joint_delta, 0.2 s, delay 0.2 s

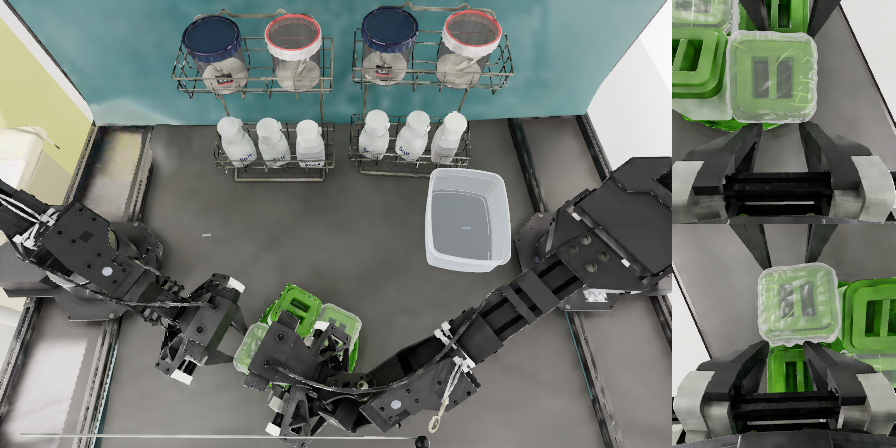R joints 32 32 -11 -41 50 79, -206 83 112, 22 60 -77, 91 -42 -7, 29. L joints -29 -14 51 3 18 -8, -164 158 100, -26 -51 -82, -91 41 4, 33. Camera -258 -1 701, 45 0 -89, -2 -100 -1

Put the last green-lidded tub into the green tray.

R499508506492496509499 L497510510503487498499
